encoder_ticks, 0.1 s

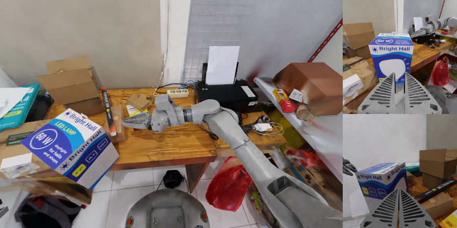R joints -44 -20 -24 -110 14 -28 59, 415 170 235, 6 97 -22, 99 -8 -12, 0. L joints 134 17 -58 -105 -47 -22 -73, 140 454 232, 76 -48 -44, -54 -84 0, 24. Base. Head -4 48. Camera 56 22 679, 67 -7 -74, -6 -100 4
1542,1816,1780,796,2208,1727,2724,0,3569,2246,1385,854,1515,1799,1217,24,0,0,2048,2002,2596

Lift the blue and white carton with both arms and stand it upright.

1542,1816,1780,796,2208,1727,2724,0,3569,2246,1385,854,1516,1800,1217,24,10,1,2048,2002,2596
